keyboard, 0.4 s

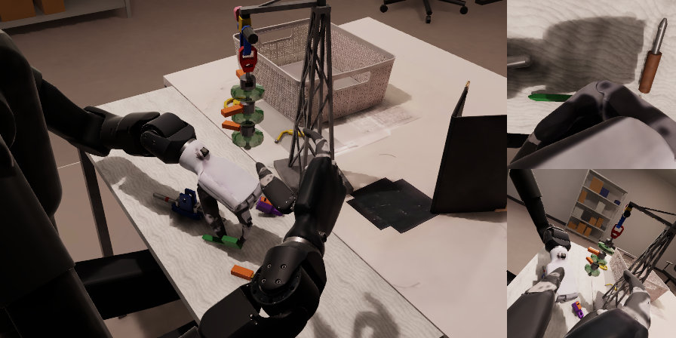R 36 427 646, -48 1 88, 78 -45 43, 72, tips 6 78 173, 7 166 178, -12 101 122, -23 102 121, -37 101 123. L -43 649 708, -5 89 -45, 84 -20 -50, 30, tips 29 107 163, 31 161 168, 30 111 106, 50 114 101, 65 118 97. Camera 683, -1 58 82, 100 1 0

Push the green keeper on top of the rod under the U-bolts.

R> z5 L> a27 r3 w6 k9 e1 j14 x12
